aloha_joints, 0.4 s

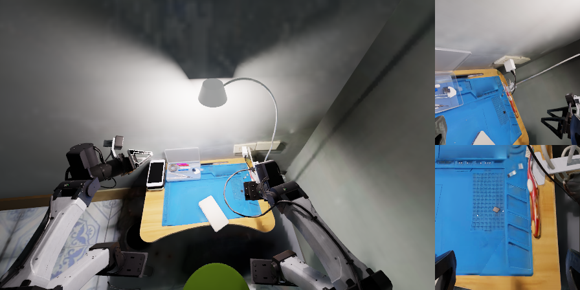R joints 23 66 55 -50 6 10, 269 -218 168, 49 8 -87, 18 -98 1, 84. L joints 6 58 50 -18 51 -34, 306 213 290, 64 -71 -28, -26 -55 80, 92. Camera -57 -52 844, 62 0 -78, 4 -100 3
[0.111, 1.019, 0.870, -0.321, 0.899, -0.601, 0.94, 0.397, 1.161, 0.965, -0.865, 0.112, 0.179, 0.86]

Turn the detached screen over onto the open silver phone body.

[0.111, 1.019, 0.870, -0.321, 0.899, -0.601, 0.93, 0.394, 1.151, 0.994, -0.894, 0.092, 0.168, 0.86]
